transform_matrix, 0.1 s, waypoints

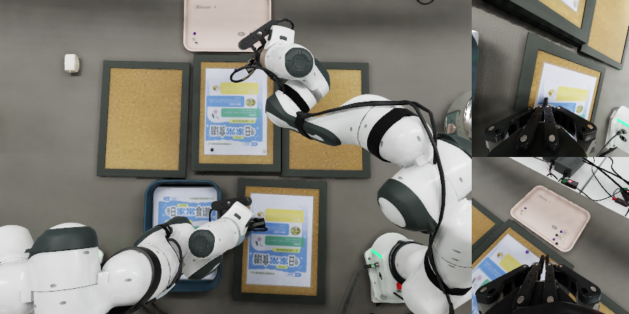R 637 -74 109, 37 23 -90, 57 -82 3, 9. L 108 -69 26, 9 -43 -90, 17 -88 44, 0. Camera 209 -1 1267, 9 0 -100, 0 -100 0
right matrix: 0.733 0.572 0.367 0.637 0.526 -0.820 0.228 -0.074 0.431 0.026 -0.902 0.109; gripper: 0.009
left matrix: 0.982 0.169 0.085 0.108 0.189 -0.884 -0.427 -0.069 0.003 0.436 -0.900 0.026; gripper: 0.000

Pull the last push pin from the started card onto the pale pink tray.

right matrix: 0.718 0.552 0.425 0.714 0.482 -0.834 0.269 -0.057 0.502 0.012 -0.865 0.108; gripper: 0.000
left matrix: 0.983 0.167 0.083 0.111 0.186 -0.891 -0.413 -0.065 0.005 0.422 -0.907 0.020
